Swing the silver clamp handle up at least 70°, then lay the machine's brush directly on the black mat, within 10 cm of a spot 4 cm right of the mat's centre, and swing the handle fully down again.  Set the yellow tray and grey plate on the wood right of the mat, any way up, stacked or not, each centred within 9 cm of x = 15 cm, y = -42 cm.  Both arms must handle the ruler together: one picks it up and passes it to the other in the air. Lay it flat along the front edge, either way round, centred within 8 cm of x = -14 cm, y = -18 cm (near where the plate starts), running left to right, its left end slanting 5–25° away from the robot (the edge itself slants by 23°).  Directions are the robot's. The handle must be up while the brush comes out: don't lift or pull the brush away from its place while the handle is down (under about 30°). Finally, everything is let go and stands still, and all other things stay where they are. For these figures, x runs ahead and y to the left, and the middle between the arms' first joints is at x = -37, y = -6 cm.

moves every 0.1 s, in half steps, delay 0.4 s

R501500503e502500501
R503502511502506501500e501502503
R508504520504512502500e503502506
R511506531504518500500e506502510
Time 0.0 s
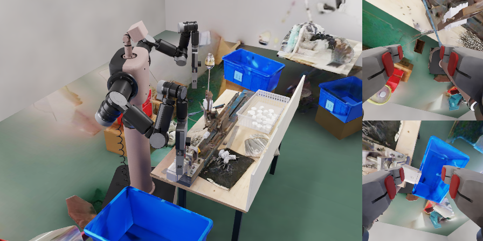C535 R500773551500600501486500401103e475720533 L524770764501600499493499400103e502718787

R515506540506524501500e508502515
R518506548507526504500e512500520
R519506558507530504500e513498523
R523508564507536504500e514500525
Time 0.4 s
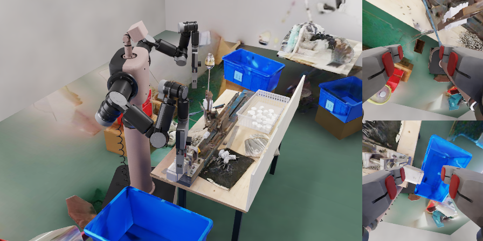C535 R501773555499600503478502403104e476720534 L524770764501600499493499400105e502718787

R524508569509538505500e515500528
R526506575509540505500e515498531
R527506578508544506500e515496535
R528508580505546507500e516494538
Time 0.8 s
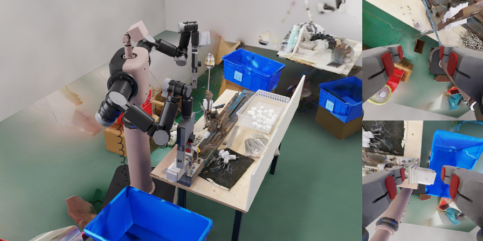C535 R506775567498600508456507411104e478719539 L524770764501600499493499400105e502718787

R529508583505548507500e515494540
R529506583506548506500e515494540
R530506584505548507500e512494541
R530506584505550507500e513490543
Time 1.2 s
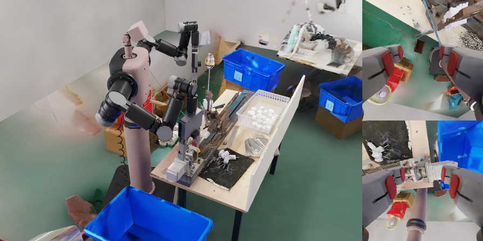C535 R512776583497599514429508430105e482718546 L524770764501600499493499400105e502718787

R529506581505550507500e512492542
R529506578503548506500e509492543
R530506577504548505500e507490542
R529504574504546505500e506490540
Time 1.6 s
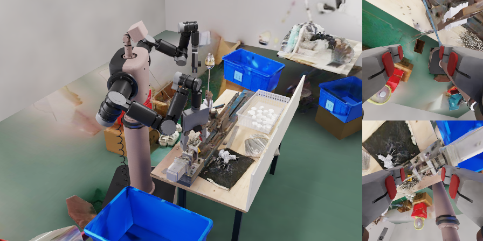C535 R518777601499598519408506462105e485716555 L524770764501600499493499400105e502718787

R526504570503544504500e505488541
R526504566504542502500e504488540
R525502561504540502500e502490535
R523502555504538502500e502488535
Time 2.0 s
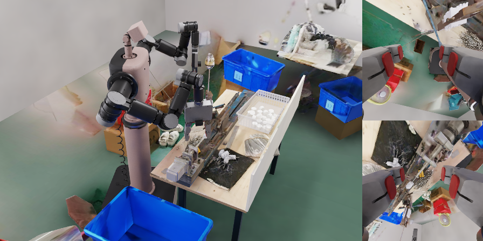C535 R525777618502598522400503498105e487714564 L524770764501600499493499400105e502718787

R522502552504534500500e501490532
R521502545504530500500e498492529
R518500539502526501500e499490527
R514500533502522501500e499490522
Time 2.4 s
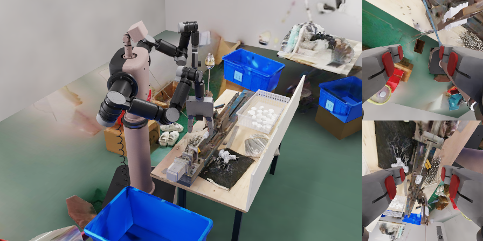C535 R530778631508597523404501529106e487711571 L524770764501600499493499400105e502718787

R511500526503518499500e499496515
R509500518503512499500e498500508
R504500509503506499500e500500504
Re499502502
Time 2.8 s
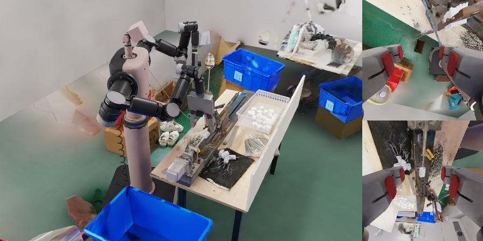C535 R534777639512597523412500547106e487709577 L524770764501600499493499400105e502718787

hold
hold
hold
hold
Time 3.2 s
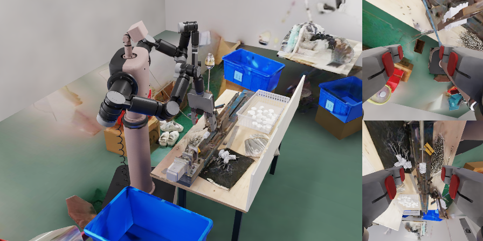C535 R535777642515596523415500552106e487709579 L524770764501600499493499400105e502718787

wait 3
L499508488e501504494
L494526456500504504500e505514478
L483550416502510508500e510524455
L470566385502514510500e509534439
L456576366500518509500e506538429
L442576361500518509500e499540425
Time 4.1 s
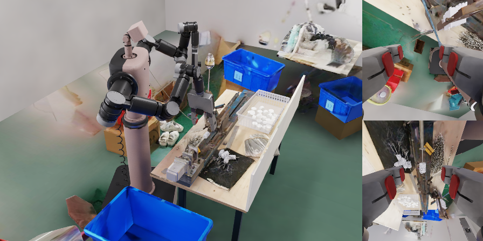C535 R535777642514596523415500552106e487709579 L524772760500600499491499400105e503719783

L437566372498518508500e495536427
L442550395495516504500e492528442
L461530436496510503500e494518465
L483512477e499506486
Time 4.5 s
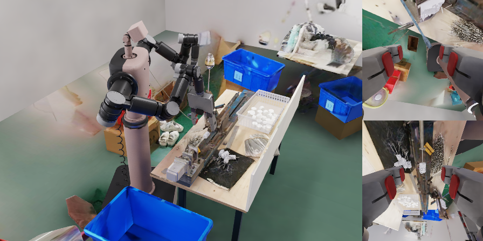C535 R535777642514596523415500552106e487709579 L516787733494600500480499402106e504726772

L496502495
hold
hold
hold
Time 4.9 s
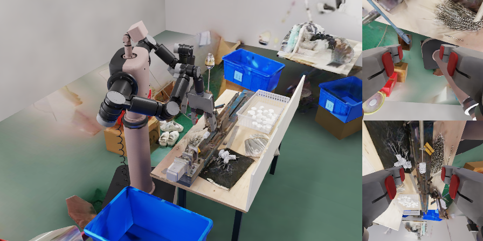C535 R535777642514596523415500552106e487709579 L507794718491600498473496404106e503730763

L502504488501498498500e499500488
L512510452498492495500e498502470
L521514409494486490500e493504444
L529516377491484484500e489506426
L535512358488484480500e483504416
L537500352487484477500e479498416
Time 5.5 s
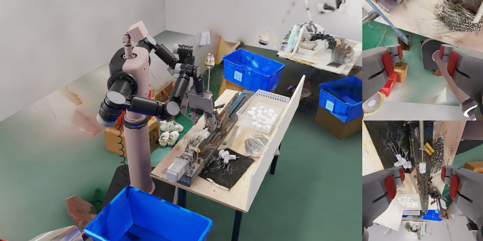C535 R535777642514596523415500552106e487709579 L509795714493600497476496403106e502731758

L534488362485488476500e476494422
L530482387487492477500e478496439
L517484430491496486500e486496463
L503492472496500495500e494498486
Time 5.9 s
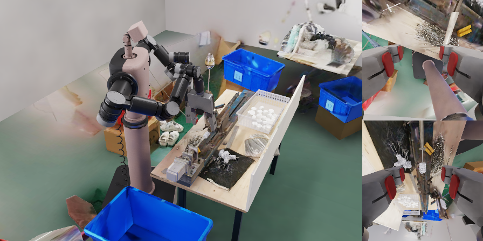C535 R535777642514596523415500552106e487709579 L516797685508599489488490401106e499731745

L500500496
hold
hold
hold
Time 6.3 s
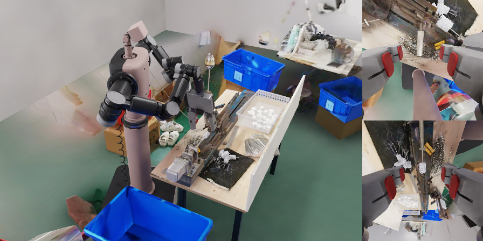C535 R535777642514596523415500552106e487709579 L520794669519597483490484402106e496730735

L501512498
L502524496
L501528498
L501528498e480528491
L500528496e475530487
L497526494
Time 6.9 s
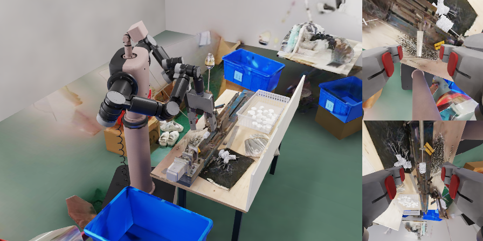C535 R535777642514596523415500552106e487709579 L521797669519597483490484402106e495732735

L499526497
L500528500
L499530502503500499500e480524496
L502528501e475528491
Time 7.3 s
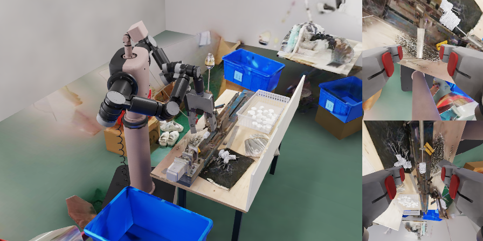C535 R535777642514596523415500552106e487709579 L521802668519597483491484402106e492737735

Re502490496 L498528499500502500500
Re502490496 L498518499
L501506512501508498478
L503498524504514497478e491516509
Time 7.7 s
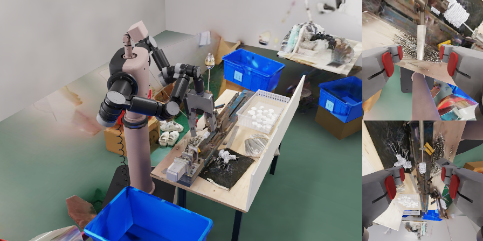C535 R535777642514596523415500552106e487709578 L521808668520597484490486402106e490740735

L503498529504516497509e489518508
L499498522503514499500
L503496524504518497486
L507492526505520496482
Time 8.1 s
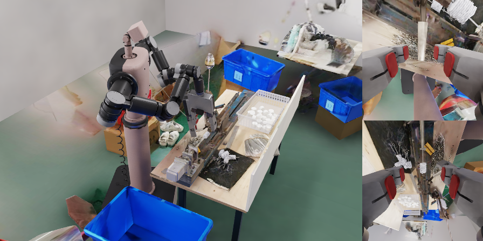C535 R535777642515596523415500553106e487708578 L522810671520597484484487402085e489743736

L506492528505520496511e494512511
L504494518502514496500e487514500
R503512504499500502483 L501496512501512498493
R505524507499500502483 L504492514504516497487
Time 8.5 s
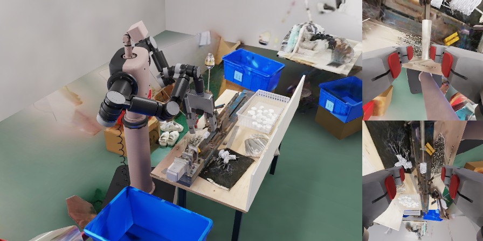C535 R535777642515596523415501553106e487708578 L522809676520597484471490405068e488745739

R503528506 L508490515504518497500
R502526508 L507490513504518497500
R503528506500500500482 L508490515504518497500e497502496
R503528506500500500482 L509488514504518497507e494504494
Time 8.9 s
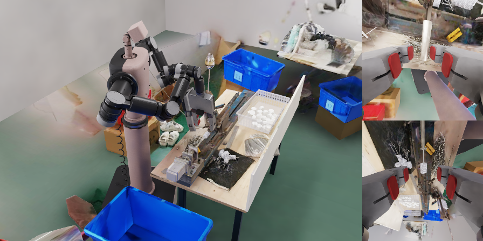C535 R536779642514596523415500553088e487709578 L523808679520596483460493409054e488746741

R503528506500500500506 L508488511504516497500
R503526506 L507490513504516497500
R503528506500500500482 L510490512504518497500
R503528506500500500483 L511488513505518496500
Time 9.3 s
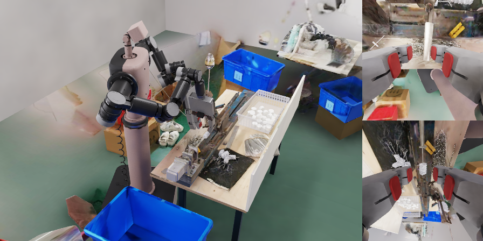C535 R537785644514596523415500553071e487711579 L524806682519597483447496415050e489745742

R503528506 L511488513503518495507e502498501
R502526508 L511488510502518496500e499500497
R502524505e493516517 L513486509504520497500
R502524505e493516517 L519482512506526497500
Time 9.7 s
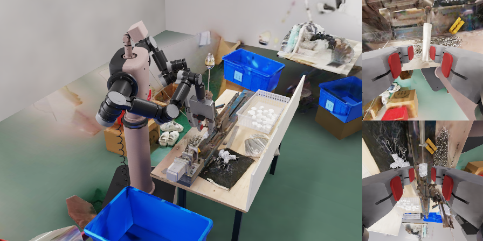C535 R538791645514596523415500553054e486714580 L526803685520597484437500423056e491744743

R501520507 L517484511505522496500
R502518505 L518486509505520496507
R503518504 L516486508505524496500
R503518504 L518484509505522496500e507488499
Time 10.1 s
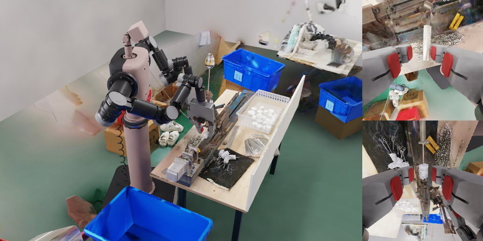C535 R538796647515596523415500553054e485717581 L529800687519597483424504435048e492743744

R500516504 L517486507505520496500e505490496
R500514504 L512488502504520497500
R501514503 L512488502504518497508
R501512503 L514490503504516497500
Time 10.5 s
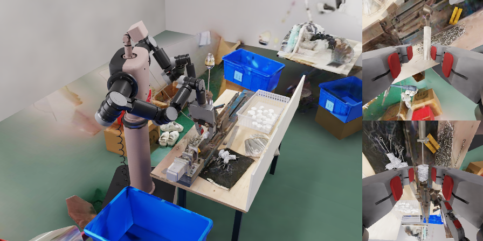C535 R539799647514596523415500553054e485719582 L532798689520597483415508449055e495739746

R501508503e496506512 L508494502502508496500
Re496504512 L508494502502508496500
L509494500503512499500
L511492501503512499506e499494493
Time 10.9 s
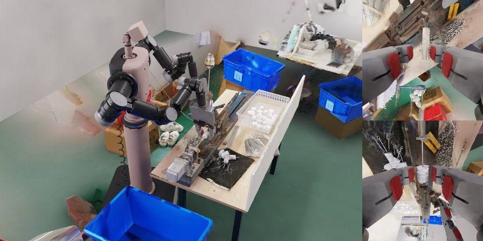C535 R539802648514596523415500553054e484720583 L535795690519597483409512461054e497737747

L508492502502510496500e498498492
L505494498501510498500
L506496501503510499505
L506496501501506498500
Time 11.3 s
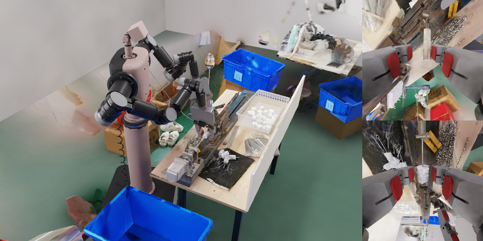C535 R540803649515596523415500553054e484721584 L537794690520597483406514468051e498735747

L504496500501506498505
L504496500501508498500
L504496500501506498500
L504496500503506499505
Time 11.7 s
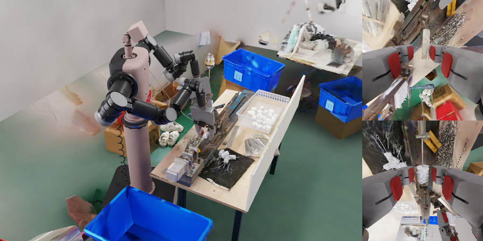C535 R540803649515596523415500553054e484721584 L538793690520597484405515474055e499734747

L504496500503506499500
L504498500501506498500e497500494
L504498497e497502494
L503498499500504500500
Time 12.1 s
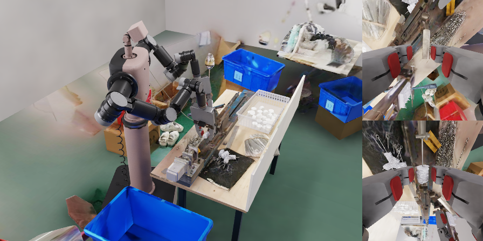C535 R540803649515596523415500553054e484721584 L539792690520597484404516479050e499733747

L504496500503506499505
L504496500503506499500
L504496500501506498500
L504496500500506500505
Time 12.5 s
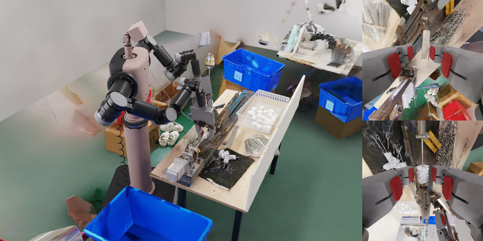C535 R540803649515596523415500553054e484721584 L540792690520597483403517483055e499732746

hold
hold
hold
hold
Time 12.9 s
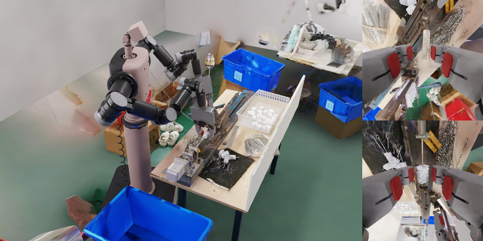C535 R540803649515596523415500553054e484721584 L540791690520597484402518488049e500731746

L501500498501502498507
hold
hold
hold
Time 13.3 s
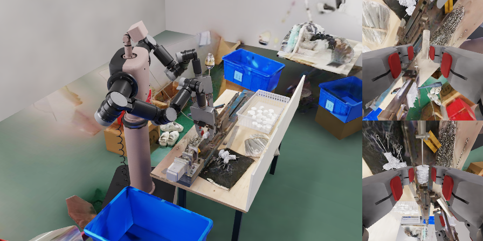C535 R540803649515596523415500553054e484721584 L540791690519597484402517488055e500731747

hold
L500500500500500500506
hold
hold
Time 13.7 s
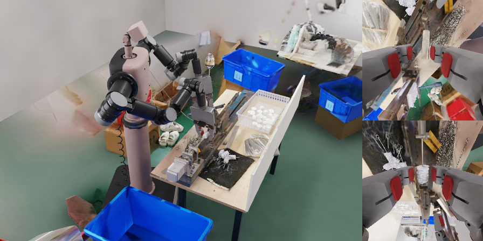C535 R540803649515596523415500553054e484721584 L540791690520597484402518488049e500731747

hold
hold
L500500500500500500507
hold
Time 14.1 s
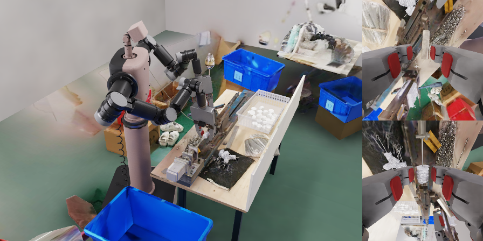C535 R540803649515596523415500553054e484721584 L540791690520597484402518488053e500731747

hold
hold
hold
L500500500500500500505
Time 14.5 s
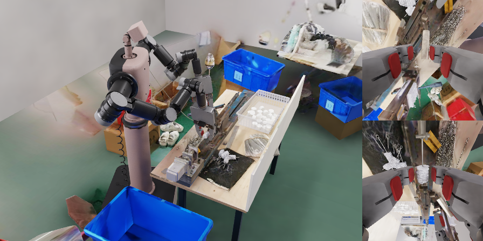C535 R540803649515596523415500553054e484721584 L540791690520597484402518488056e500731747

hold
L500500500500500500505
hold
hold
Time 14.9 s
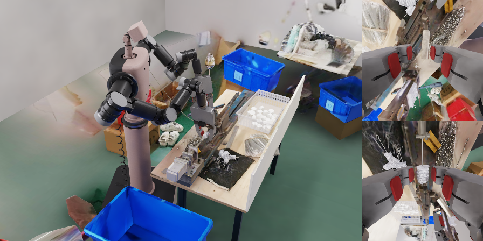C535 R540803649515596523415500553054e484721584 L540791690520597484402518488049e500731747

hold
hold
L500500500500500500507
hold
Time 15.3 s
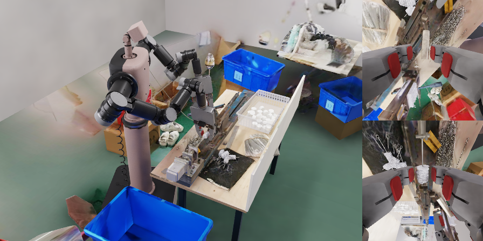C535 R540803649515596523415500553054e484721584 L540791690520597484402518488054e500731747

hold
hold
hold
hold
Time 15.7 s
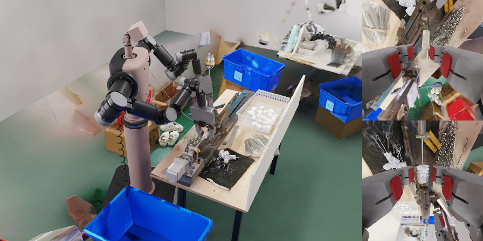C535 R540803649515596523415500553054e484721584 L540791690520597484402518488056e500731747

hold
L500500500500500500506
hold
hold
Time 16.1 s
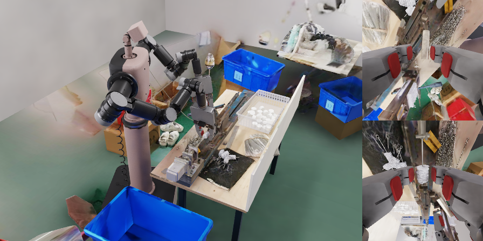C535 R540803649515596523415500553054e484721584 L540791690520597484402518488049e500731747

hold
hold
L500500500500500500506
hold
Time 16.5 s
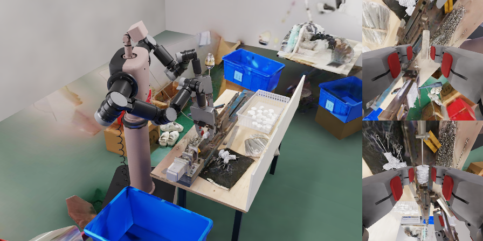C535 R540803649515596523415500553054e484721584 L540791690520597484402518488053e500731747

hold
hold
hold
L500500500500500500505
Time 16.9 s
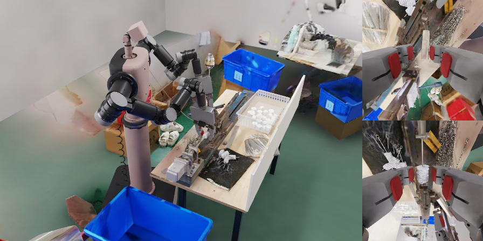C535 R540803649515596523415500553054e484721584 L540791690520597484402518488056e500731747

hold
L500500500500500500505
hold
hold
